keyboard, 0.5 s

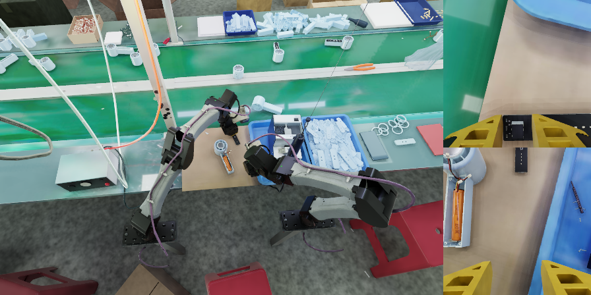R 111 860 408, -24 78 58, 92 -1 39, 33. L 39 940 618, 35 93 13, 36 -1 -93, 18. Camera 962, -1 88 48, 100 2 0

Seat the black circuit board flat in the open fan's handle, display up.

L> a19 r55 s23 k1 q4 l14
